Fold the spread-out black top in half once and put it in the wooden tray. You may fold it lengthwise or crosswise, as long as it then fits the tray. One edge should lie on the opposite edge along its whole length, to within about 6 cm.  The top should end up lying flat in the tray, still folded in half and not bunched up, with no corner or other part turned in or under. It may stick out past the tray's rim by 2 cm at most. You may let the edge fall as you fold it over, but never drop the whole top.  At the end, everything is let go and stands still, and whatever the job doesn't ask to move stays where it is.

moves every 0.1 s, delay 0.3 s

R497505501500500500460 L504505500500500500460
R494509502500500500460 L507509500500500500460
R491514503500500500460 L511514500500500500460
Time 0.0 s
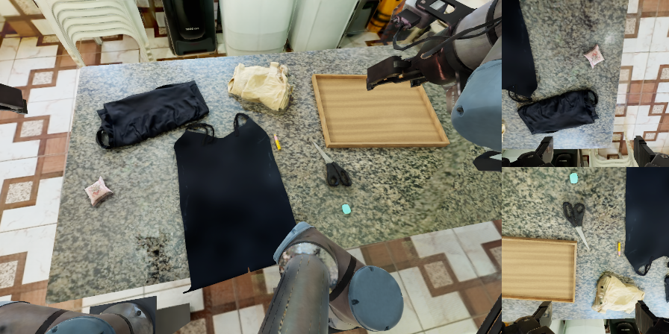C563 R572588345495588548401500489088 L401588320491588547401499484087

R490517504 L513516500
R489518504500500500460 L515518500500500500460
R488519504500500500468 L515519500499500500469
R488519504500500500479 L515519501499500500479
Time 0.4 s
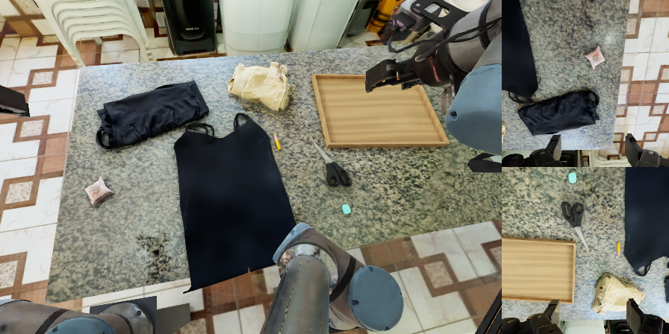C563 R571590345495588548401500489066 L402590320491588547401499484065

R488519504500500500479 L515519501499500500479
R488519505500500500492 L515519501499500500493
R488519505 L515519500
R488520505 L516519500
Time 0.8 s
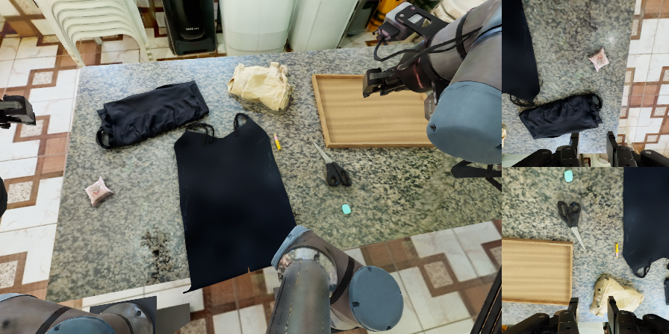C563 R568594346495588548401500489030 L406595321491588546401498484030

R488520505 L516519500
R488521505 L516520500499500500500
R488520505 L515520501
R488520505 L515520501
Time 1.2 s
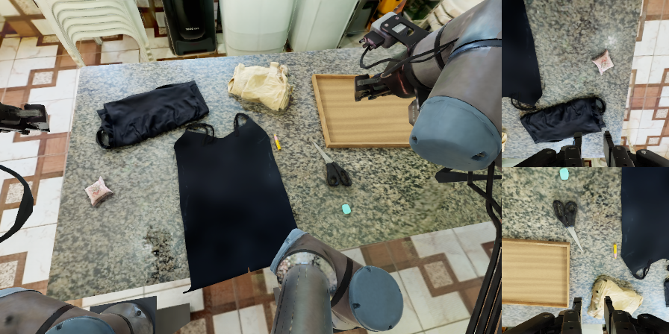C563 R565599347495588548401500489026 L409599321491589546401498484026

R489520504 L515519501498500499500
R489520504 L515519500
R489521504 L515519500
R488521505 L515520500498500499500
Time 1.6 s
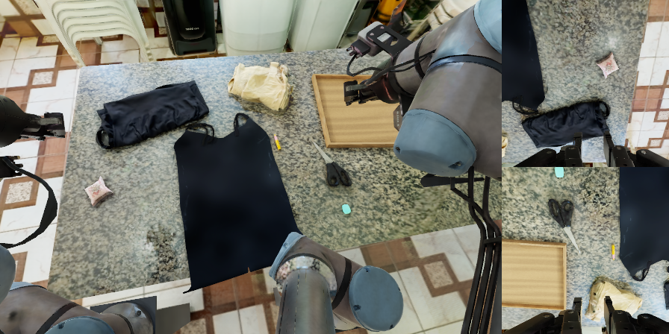C563 R562603348495588548401500489026 L413604321491589545401498484026

R488521505 L515520500
R488521505 L515520501497500500500
R488521505499499500500 L515520501
R488520505 L515520501497500500500
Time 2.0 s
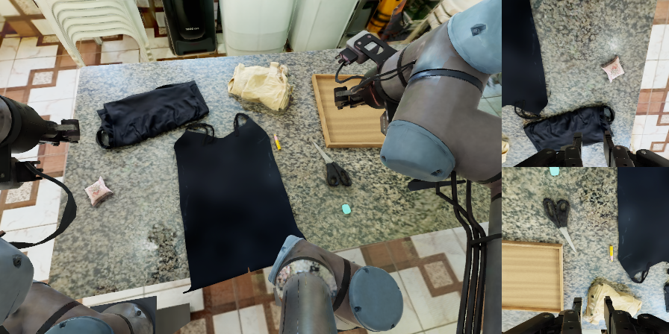C563 R560608349495588548401500489026 L417609321492590544401499484026

R489520505 L515520501
R489520505 L515520501497500499500
R489521504 L515520500497500499500
R489521504 L515520500497500499500
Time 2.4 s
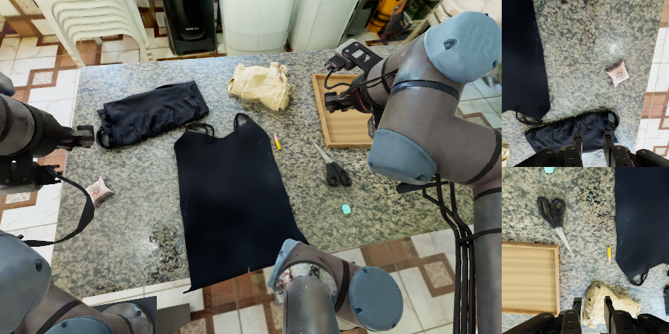C563 R557613351494588547401500488026 L420613321492591542401499484026

R489521504 L515521500496500499500
R488521505 L515521501496500499500
R488521505 L515521501496500499500
R488521505 L515521501497500499500
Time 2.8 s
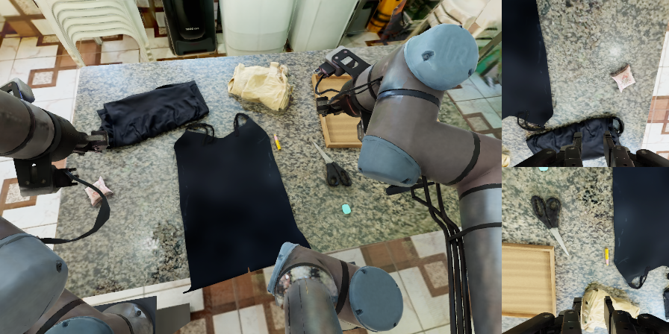C563 R554618352494588547401500488026 L424618321493592539401499484026

R489521505 L515520501497500500500
R489521505499500500500 L515520500497500500500
R489521505 L515521500496500500500
R489521505 L514521500496500499500
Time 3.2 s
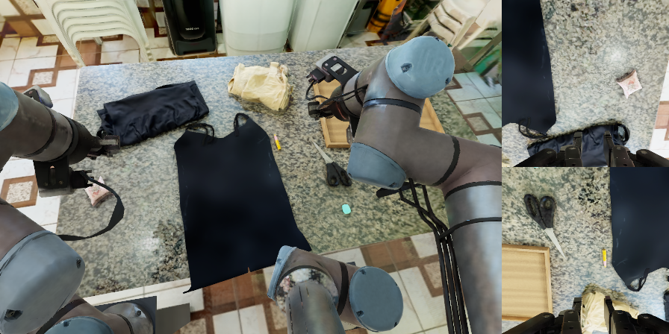C563 R551623353494588547401500488026 L427623321493593537401499484026

R489521504 L514521501495500499500
R489521504499499500500 L514521501495500499500
R489521504 L515521501495500499500
R489521505 L515521501496500499500
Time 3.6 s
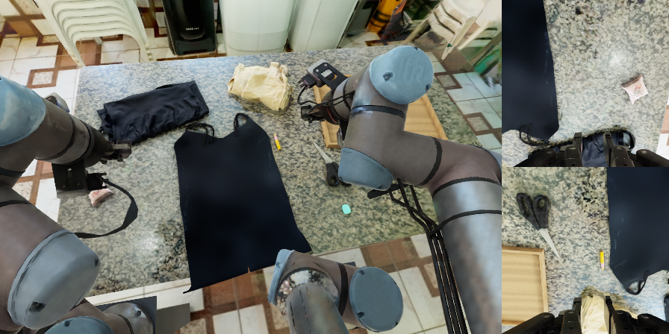C563 R549628354494588546401500488026 L431628321493594534401499484026

R489521505 L515521500496500499500
R489521505 L514521500496500499500
R489521505 L514521500495500499500
R489521505499500499500 L514521501495500499500
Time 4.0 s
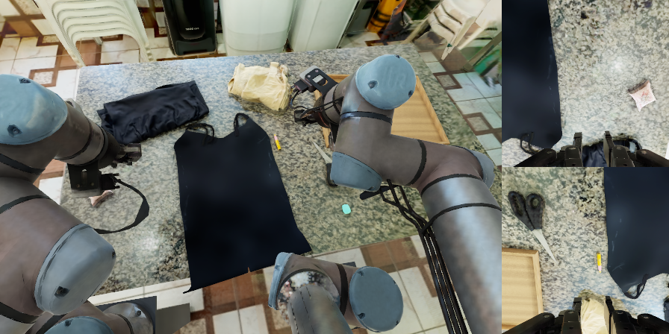C563 R546633355494589546401500487026 L434633321494595530401499484026

R489522505 L514521501495500499500
R489522505 L514522501495500499500
R489522504 L513522501495500499500
R490522504499499500500 L513522501495500499500
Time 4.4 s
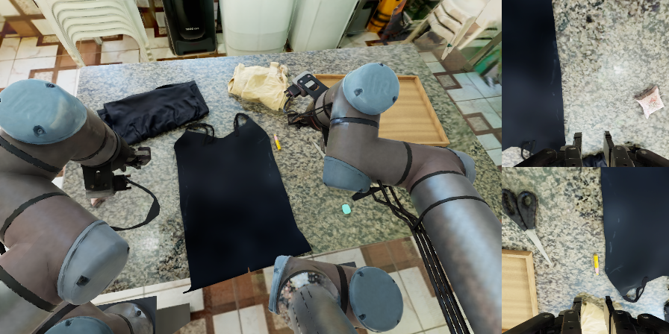C563 R543638356494589545401500487026 L437638322495596526401499484026

R490522504 L513522501495500499500
R490522505 L513522501494500499500
R490522505 L513522501494500499500
R490522505 L513522501494500499500
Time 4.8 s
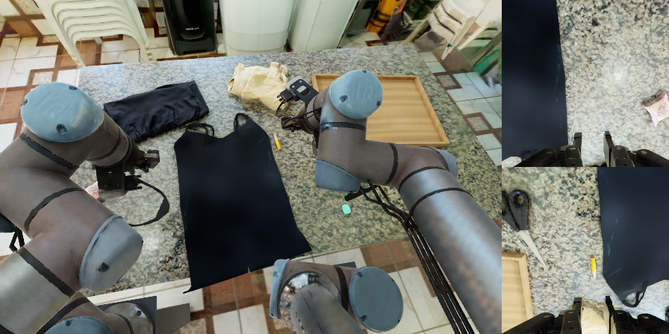C563 R541643357494589545401500487026 L440643322496597522401499484026

R490522505 L513522501494500499500
R490522505499499500500 L512522501495500499500
R490522505 L512522501495500499500
R490522505 L512522501495500499500
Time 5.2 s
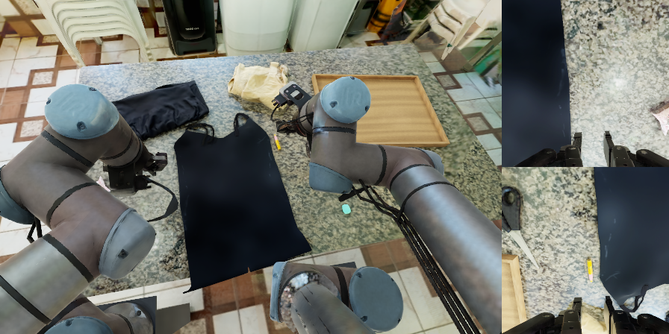C563 R538648358494589544401500486026 L443648322497598518401499484026

R490522505 L512522501494500499500
R491523505 L512522501494500499500
R491523505 L512522501495500499500
R492523505499500500500 L511522502495500499500
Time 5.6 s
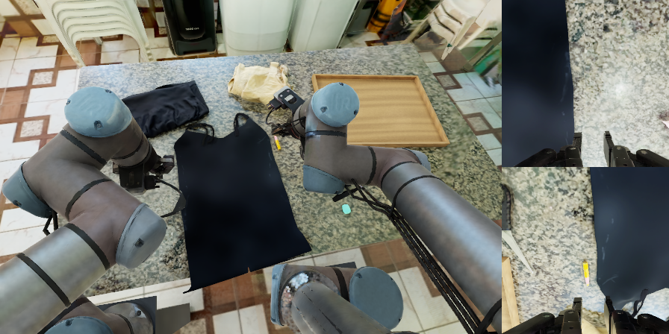C563 R536653360494590544401500485026 L446654322497599513401499484026

R492523505 L510522502495500499500
R492523505 L510523502495500499500
R492523505 L510523502495500499500
R492523505 L510523502495500499500
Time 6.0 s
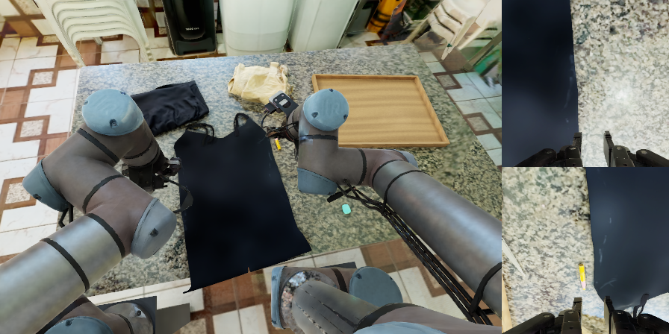C563 R534659361493590543401500485026 L449659323498600509401500484026

R492523504499499500500 L509523502495500499500
R493518503 L507518502496500499500
R494517503 L505517502
R496516503 L504515502
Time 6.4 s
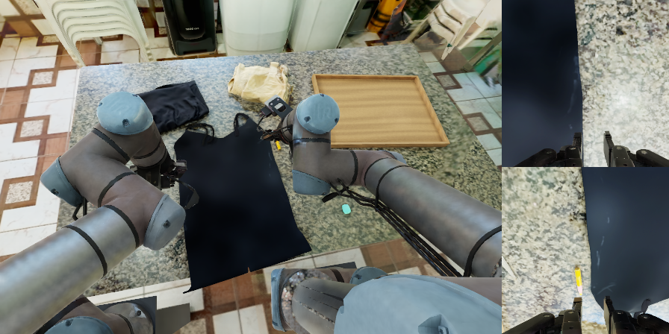C563 R532664362493590543401500485026 L452664323499600505401500484026

R496516503 L504515503
R497516503 L503515502
R497515503 L503515502
R497514503 L503514502
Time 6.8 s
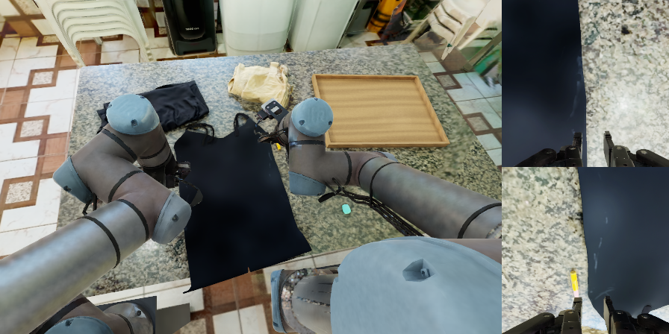C563 R531668363493590542401500484026 L453669324500600502401500484026

R498513503 L503513502
R498512503 L503511502
R498511502 L502510502499500500500
R498509502 L502509502
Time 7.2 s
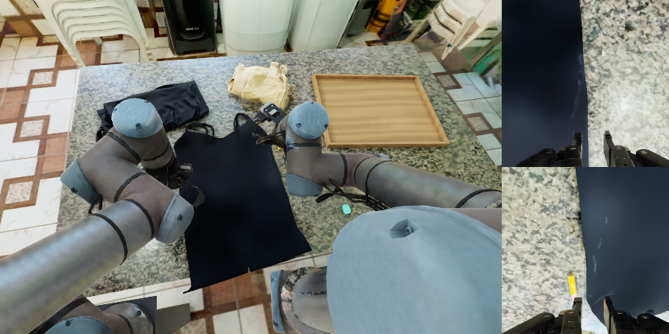C563 R530672363493590542401500484026 L454672324500600502401500484026

R498508502 L502508501
R499508502 L501508501
R499507502 L501507501
R499507501 L501506501
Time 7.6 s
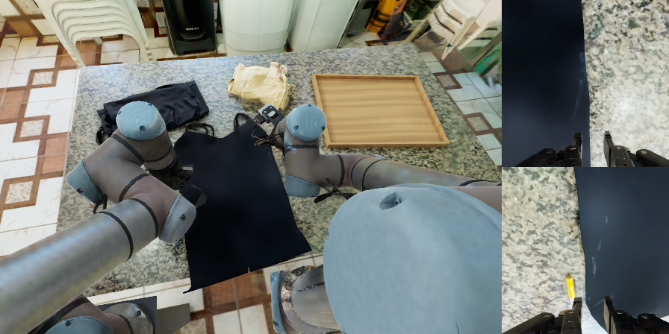C563 R529674364493590542401500484026 L454675325500600501401500484026

R499506501 L501506501
R499505501 L501505501
R499505501 L501505501
R499505501 L501505501
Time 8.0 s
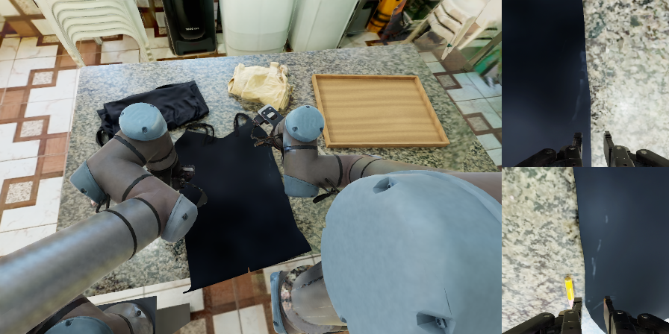C563 R529676365493590542401500484026 L455676325500600501401500484026

R499505501 L501504501
R499505501 L501504501
R499504501 L501504500
R499504501 L501504500
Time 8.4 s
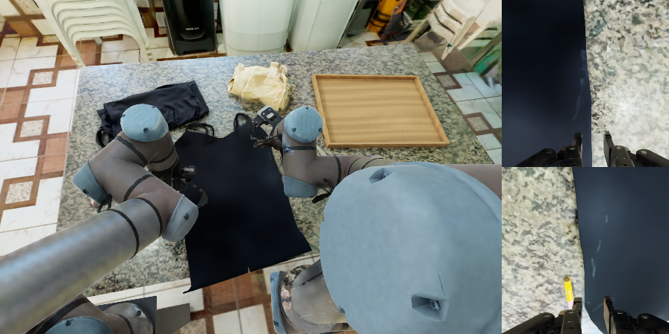C563 R529677365493590542401500484026 L455677325500600501401500484026

R499504501 L501504500499500499500
R499504501 L501504500
R499504501 L501504501
R500503500 L500503501
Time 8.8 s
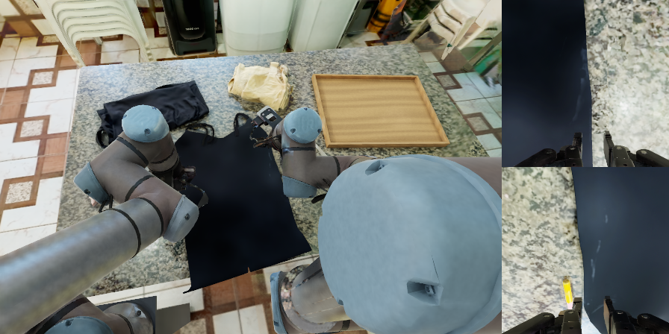C563 R529678365493590542401500484026 L455678325500600501401500484026

R500502500 L500502501
hold
hold
hold
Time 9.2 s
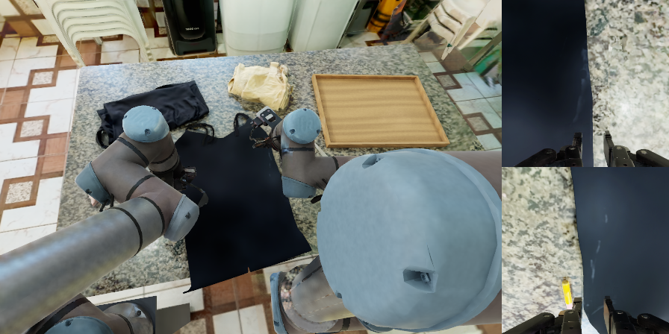C563 R529679365493590542401500484026 L455679325500600500401500484026

hold
L500505502
L500509502
L500513503
L499515503
L499515502
L499515502
